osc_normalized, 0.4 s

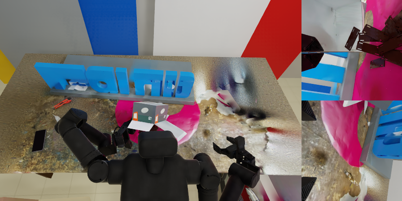R 266 -444 160, 75 31 -59, 38 -93 -1, 103. L 432 97 177, 86 -39 -33, 32 91 -26, 2. Camera -156 29 1258, 55 -2 -83, 0 -100 2

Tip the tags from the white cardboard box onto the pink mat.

[0.000, 0.000, 0.000, 0.000, 0.000, 0.000, -1.00, -0.065, 0.008, -0.003, -0.015, -0.140, -0.038, 1.00]
